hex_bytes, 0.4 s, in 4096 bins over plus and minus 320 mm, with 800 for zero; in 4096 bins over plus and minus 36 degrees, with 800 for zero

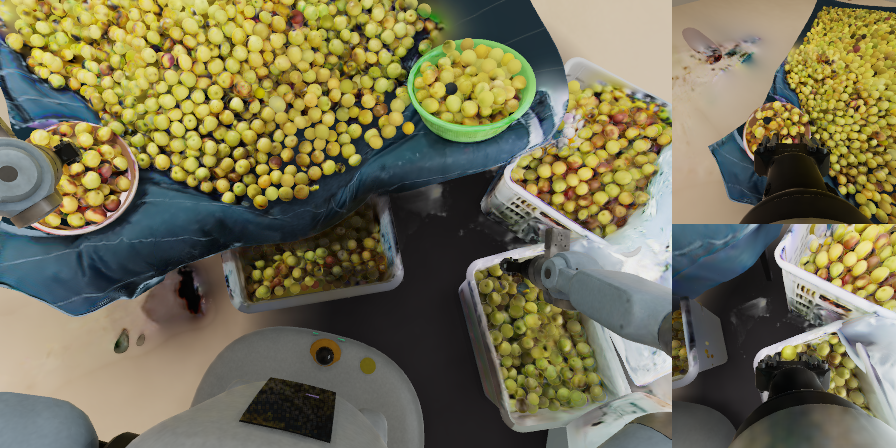R 425 1101 167, -2 98 21, 99 4 -12, 36. L -495 763 309, -33 84 42, 81 3 58, 40. Camera 1357, 0 97 24, 100 0 0

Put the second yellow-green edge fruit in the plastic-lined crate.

7A78CC8207C17FE817B2A8008008008008008009A2
